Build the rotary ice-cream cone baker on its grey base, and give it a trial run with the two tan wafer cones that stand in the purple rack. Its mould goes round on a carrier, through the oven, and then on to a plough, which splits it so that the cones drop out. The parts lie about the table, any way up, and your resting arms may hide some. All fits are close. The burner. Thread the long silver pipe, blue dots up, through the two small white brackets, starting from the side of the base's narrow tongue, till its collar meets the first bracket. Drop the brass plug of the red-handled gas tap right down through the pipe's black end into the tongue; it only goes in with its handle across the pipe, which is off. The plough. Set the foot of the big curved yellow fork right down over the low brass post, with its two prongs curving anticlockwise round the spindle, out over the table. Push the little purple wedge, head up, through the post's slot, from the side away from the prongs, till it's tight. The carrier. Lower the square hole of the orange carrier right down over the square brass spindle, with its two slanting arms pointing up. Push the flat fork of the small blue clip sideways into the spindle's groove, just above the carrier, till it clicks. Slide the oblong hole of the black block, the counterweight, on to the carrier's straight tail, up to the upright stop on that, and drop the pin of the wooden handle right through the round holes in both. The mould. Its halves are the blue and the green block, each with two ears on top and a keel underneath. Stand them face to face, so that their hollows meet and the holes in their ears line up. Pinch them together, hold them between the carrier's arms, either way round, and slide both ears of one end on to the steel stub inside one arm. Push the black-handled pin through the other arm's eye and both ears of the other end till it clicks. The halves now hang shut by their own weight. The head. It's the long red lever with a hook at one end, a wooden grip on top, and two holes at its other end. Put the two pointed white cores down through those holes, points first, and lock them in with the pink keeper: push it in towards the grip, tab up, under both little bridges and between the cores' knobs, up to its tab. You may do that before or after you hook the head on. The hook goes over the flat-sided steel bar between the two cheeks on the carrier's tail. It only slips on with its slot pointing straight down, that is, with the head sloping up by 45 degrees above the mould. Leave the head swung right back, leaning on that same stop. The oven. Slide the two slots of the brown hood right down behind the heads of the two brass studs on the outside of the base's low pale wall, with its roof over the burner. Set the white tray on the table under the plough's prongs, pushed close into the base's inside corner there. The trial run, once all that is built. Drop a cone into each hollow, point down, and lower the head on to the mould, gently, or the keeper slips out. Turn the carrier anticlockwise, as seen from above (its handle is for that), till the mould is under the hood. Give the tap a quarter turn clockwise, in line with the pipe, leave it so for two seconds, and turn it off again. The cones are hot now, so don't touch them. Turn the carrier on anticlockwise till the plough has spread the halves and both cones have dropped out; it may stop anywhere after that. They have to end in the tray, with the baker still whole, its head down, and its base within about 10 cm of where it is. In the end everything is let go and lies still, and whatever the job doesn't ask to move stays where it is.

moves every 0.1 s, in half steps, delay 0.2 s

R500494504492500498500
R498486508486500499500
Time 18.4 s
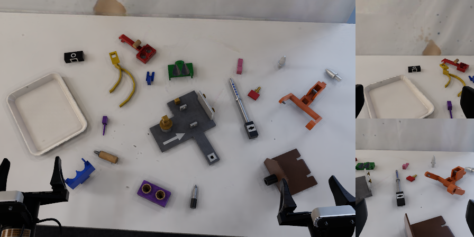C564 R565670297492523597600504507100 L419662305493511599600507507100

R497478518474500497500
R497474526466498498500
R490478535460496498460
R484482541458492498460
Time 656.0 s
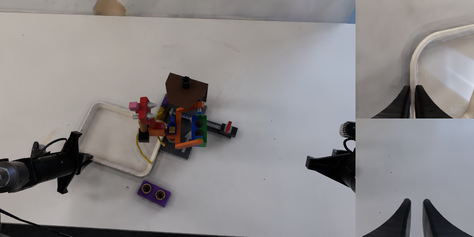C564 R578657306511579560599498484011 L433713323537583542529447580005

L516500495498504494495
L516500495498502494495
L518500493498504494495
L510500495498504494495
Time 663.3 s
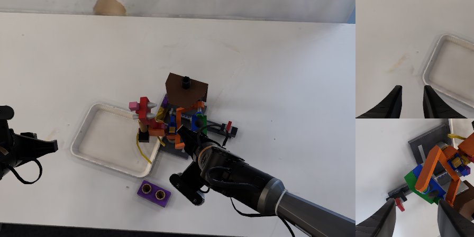C564 R508679315492588547424464554041 L416659316491581558599504511022

R443520475507454480500 L500492494
R442520473507454480500 L500492494
R444520471509454479500 L500492494
R444520469509454479500 L500492494
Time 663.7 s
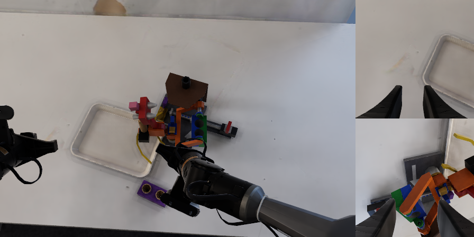C564 R499683311489588546409472531041 L416659316491581558599504511022

R446520467509454479500 L500490494
R446520465509454479500 L500492494
R448522463509454479500 L500494496
R448522461509456479500 L500496496
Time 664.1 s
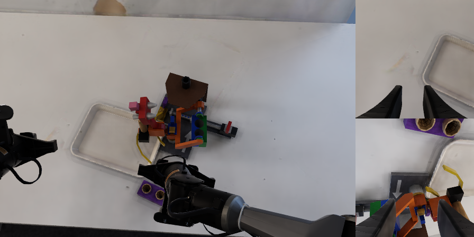C564 R490686305487588546402482507041 L416658316491581558599503511022

R450524459511454481500 L500496496
R452522458511456481500 L500496496
R466516472507468488500 L500496498
R471518478507472488500
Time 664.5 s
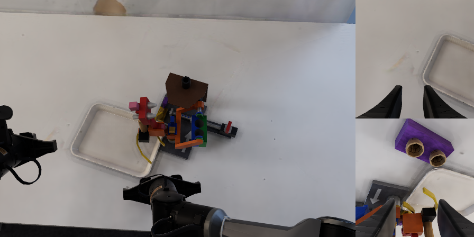C564 R483690298484587546402492482041 L416658316491581558599503511022

R471520480507474490500
R473518485505478490500
R480520495504486494500
R486518505504492496500
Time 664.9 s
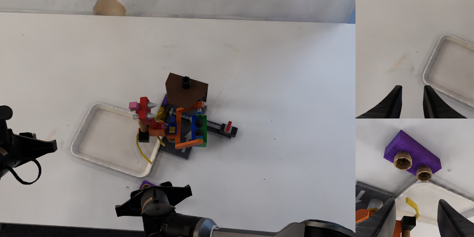C564 R479693294483587546405498469041 L416658316491581558599503511022

R490520509502496498500
R492518508
R494514506
R495514510
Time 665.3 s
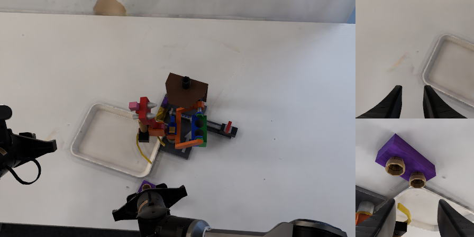C564 R477696294482587546406499465041 L416657315491581558599503512022

R497516512
R497516512
R499510510
R500506508
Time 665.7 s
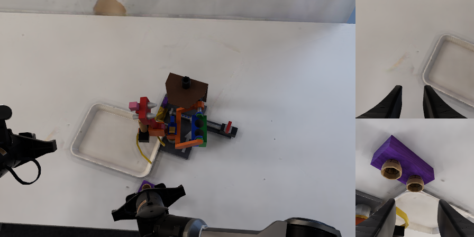C564 R476698295482587546407499465041 L416657315491581558599503512022

R500502506
R500502506
R500502506
R500502506
R500502506
R500502506
R500502504
hold
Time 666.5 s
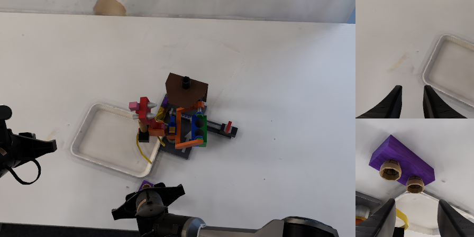C564 R476699296482587546407499465041 L416657315491581558599503512022

hold
hold
R499514510
R495530520
R491538524
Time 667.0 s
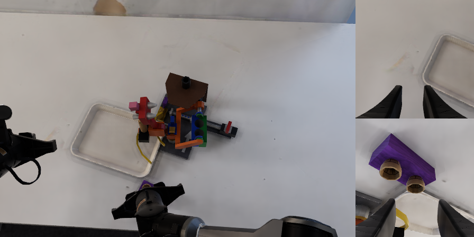C564 R476700296483587546406500465041 L416657315491581558599503512022

R489540525
R489532519
R491524515
R492516508
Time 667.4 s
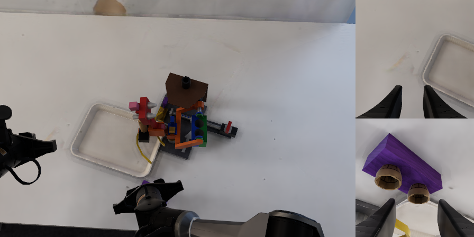C564 R475706300483587546406501465041 L416657315491581558599503512022

R494510506
R496506504502498502495
R496502502502498502495
R498500500500500502495
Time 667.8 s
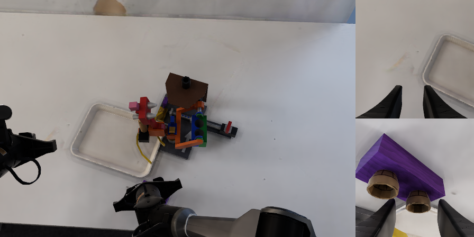C564 R474709302483587547406500465039 L416657315491581558599503512022

R502502498500500500495
R502502498500500500495
R502502498498500500495
R502504498498500498495
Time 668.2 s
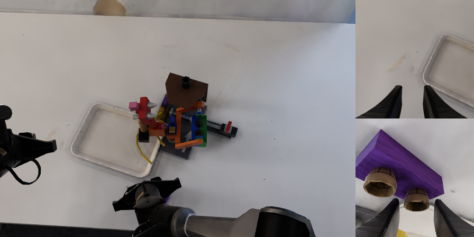C564 R474708302482586547406500465032 L416657315491581558599503512022

R502502498500500498495
R502502498500500500495
R502502496498500500495
R500502496498500500495
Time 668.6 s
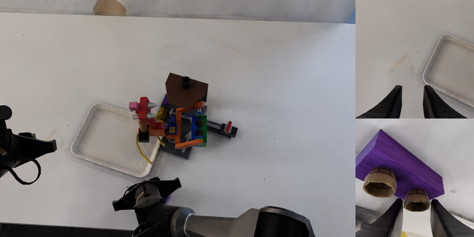C564 R474709302482586547406500465025 L416657315491581558599503512022

R502502496500500500495
R502502496500500500495
R502502496498500500495
R502478496498498498509
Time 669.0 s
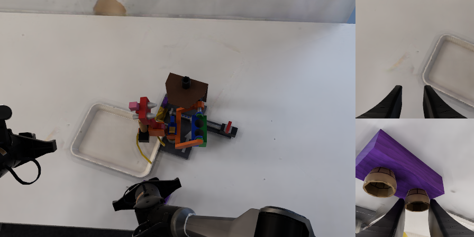C564 R474709302482586547406500465023 L416657315491581558599503512022

R504454496
R502446498
R504444500
R506464500
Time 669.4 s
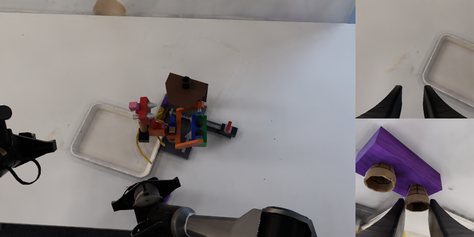C564 R473705302482587546407500464023 L416657315491581558599503512022

R506478498
R506488498
R504488498
R504488498
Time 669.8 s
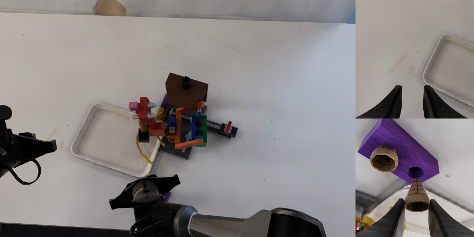C564 R473702302482587546407500463023 L416657315491581558599503512022

R504488498
R504488498
R504488498
R504488498
R502492500
R502496500
hold
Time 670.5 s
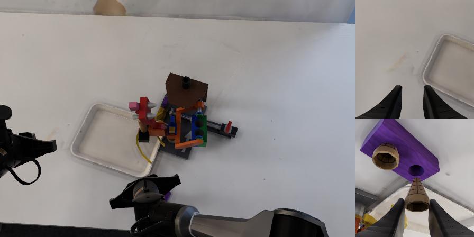C564 R473700302482587546407500464023 L416657315491581558599503512022

hold
R509488516502506502500
R518478533502512502500
R529466553502520504500
R537458562502524504500
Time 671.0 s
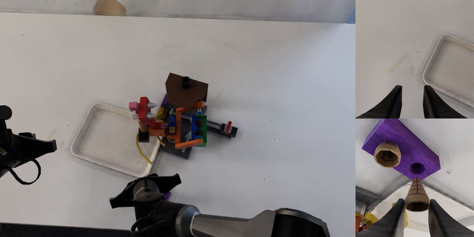C564 R475699304482587547406499466023 L416657315491581558599503512022

R535462556502522504500
R537462554502522502500
R541460554502522502500
R543460554500522502500
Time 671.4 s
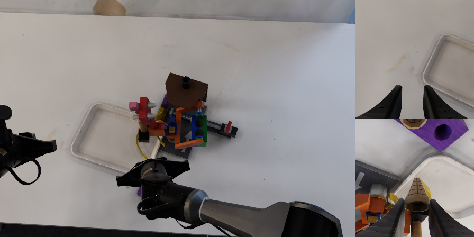C564 R480693314487585550402498479023 L416657315491581558599503512022

R547460554500522504500
R551458553500522504500
R549460549502522504500
R555460547502522502500
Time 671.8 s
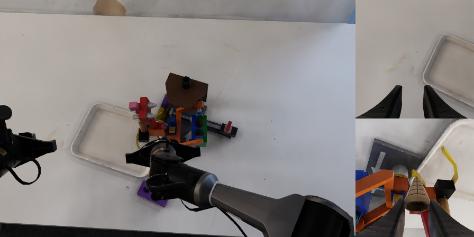C564 R488686323492585552400496492023 L416657315491581558599503512022

R558462545500522502500
R558466543500522502500
R564480539496522500500
R564492533494522496500
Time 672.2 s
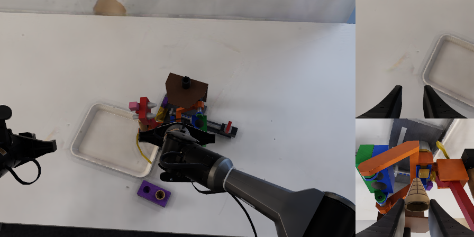C564 R497679331498585553400495505023 L416657315491581558599503512022

R561500525494520494500
R545502516496514496500
R526514509496508498500
R512524503
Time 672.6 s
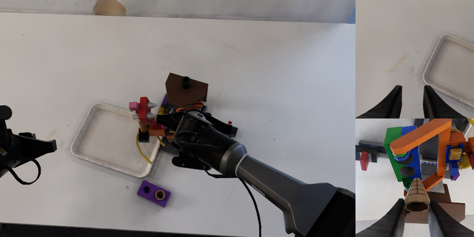C564 R507678336506586551401497517023 L416657315491581558599503512022

R508530502
R506532500498502498500
R500530502
R500530502
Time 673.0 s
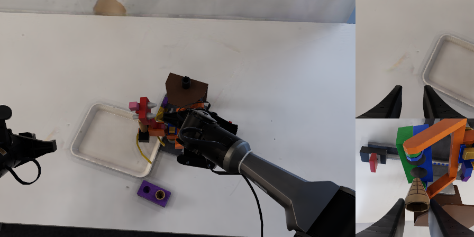C564 R509680336507587549402498518023 L416657315491581558599503512022

R498534502
R498530502
R498528502
R498526502
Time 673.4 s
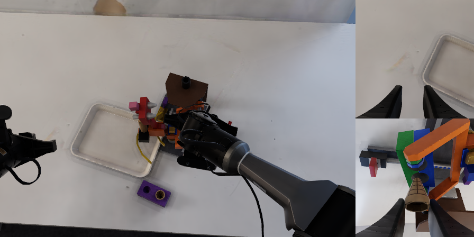C564 R510683336508587549402498520023 L416657315491581558599503512022

R498524502
R498520502
R498518502
R498518502
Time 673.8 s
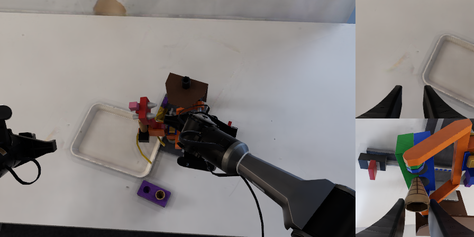C564 R510684336508587549402498520023 L416657315491581558599503512022

R498516502
R498516502
R498516502
R498516502
R498516502
R498514500
R500508500
hold
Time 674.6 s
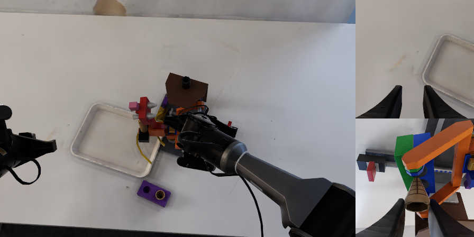C564 R509686336508587549402498519023 L416657315491581558599503512022

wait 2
R500512500
R498520500
R498524500
R498520500
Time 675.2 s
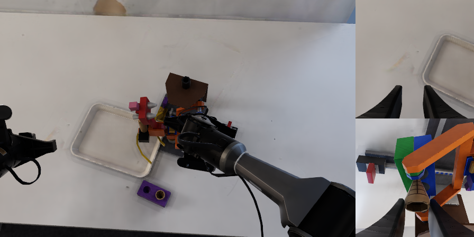C564 R510687336508587549402498519023 L416657315491581558599503512022

R498516500
R498516500500502498500
R498516498
R498514498
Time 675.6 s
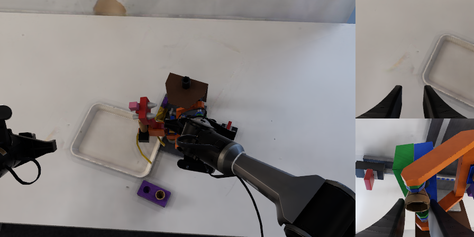C564 R510690336509587549402499519023 L416657315491581558599503512022

R498510498
R498508498
R498504498
R498502498
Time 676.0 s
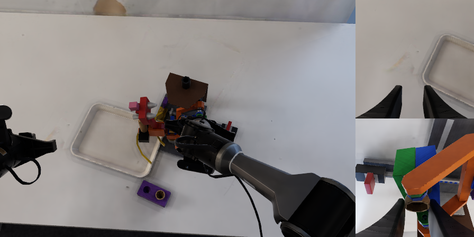C564 R510692337510587549402499521023 L416657315491581558599503512022

hold
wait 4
R498502498500500500514
R498500498500500500508
R500500500
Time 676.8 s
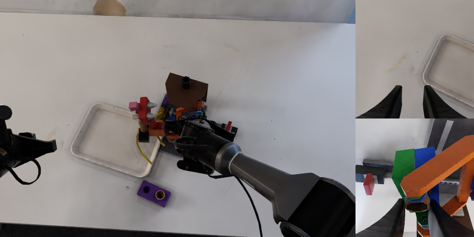C564 R510693336510587549402499520029 L416657315491581558599503512022

hold
hold
hold
hold
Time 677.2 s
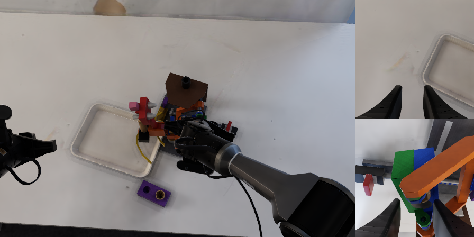C564 R509693336510587549402499520032 L416657315491581558599503512022

R499480488
R497462476
R480456455500492500500
R467456438500486500500
R465466442500486502500
R463484438498482502500
R460498432498478500500
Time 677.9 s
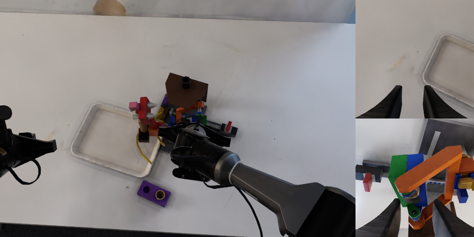C564 R504687329506586550401499513032 L416657315491581558599503512022

R456504426500476500500
R469500448500482502500
R469498450502482504510
R467498444502478504510
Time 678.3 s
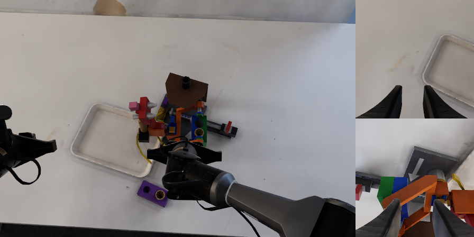C564 R498689317502587549400502500032 L416657315491581558599503512022

R460502430502474504505
R469498450502482504500
R471500449502480504500
R473500441500478504500
